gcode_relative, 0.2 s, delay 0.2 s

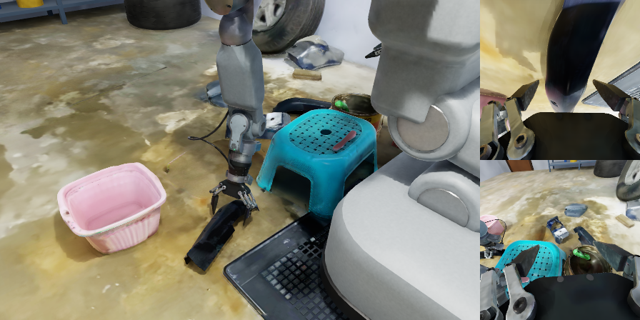R 300 -315 389, 78 25 -57, 29 -96 -2, 101. L 307 286 23, -15 38 -91, -94 -35 1, 101. Camera -265 746 778, 61 -54 -59, -66 -75 0

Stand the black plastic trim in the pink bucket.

T2 G91 G1 X0.0 Y0.0 Z0.0 A0.0 B0.0 C0.0 S60.0
